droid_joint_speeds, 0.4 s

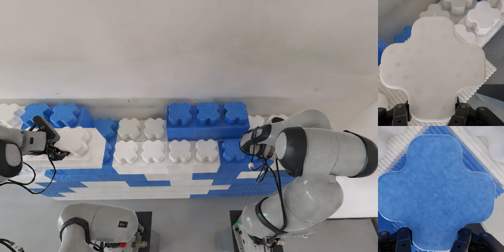R joints 2 6 -11 -160 9 165 25, 367 -380 927, 0 1 -100, -69 -72 -1, 57. L joints -8 -57 52 -152 27 117 65, 293 535 1192, 29 -20 -94, -69 -72 -6, 57. Camera -80 21 2019, 50 -3 -86, -2 -100 2

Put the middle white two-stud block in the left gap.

[0.02, -0.01, -0.02, -0.01, 0.01, 0.00, -0.01, 0.81, -0.44, 0.34, 0.63, 0.62, 0.03, 0.03, 0.41, 0.82]
